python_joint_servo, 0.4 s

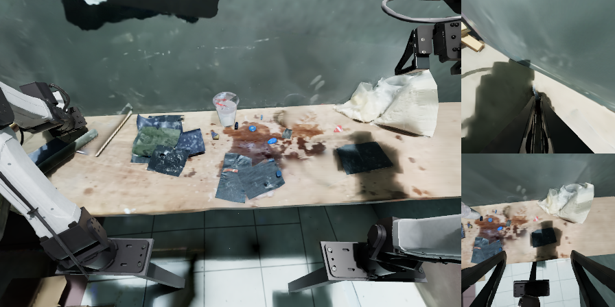R joints -13 76 99 -84 -6 -11, 274 -359 320, 49 -1 -87, -2 -100 0, 98. L joints 32 117 62 12 -3 -3, 424 581 22, 59 42 -69, 58 -82 0, 10. Camera -90 -9 559, 58 4 -81, 2 -100 -3
right.servo_j([-0.232, 1.332, 1.731, -1.463, -0.101, -0.186])
right.gripper.move(0.098)
left.servo_j([0.552, 2.049, 1.075, 0.206, -0.046, -0.045])
left.gripper.move(0.010)

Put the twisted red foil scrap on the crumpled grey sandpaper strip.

left.servo_j([0.553, 2.052, 1.080, 0.213, -0.046, -0.044])
left.gripper.move(0.000)
